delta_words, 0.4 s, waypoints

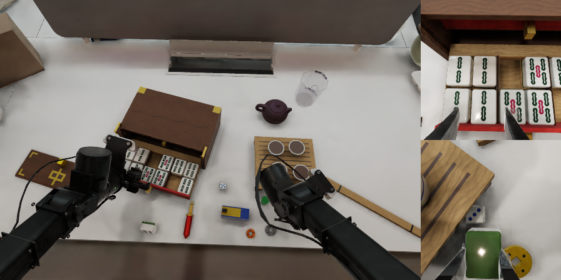R 226 720 157, 36 91 22, 54 -1 -84, 32. L -210 671 241, 17 80 58, 96 1 -29, 42. Camera 750, 0 90 44, 100 0 0

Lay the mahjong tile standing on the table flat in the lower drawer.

R up 18 away 2 tipaway 1 close 32 L right 0 tipaway 0 close 1
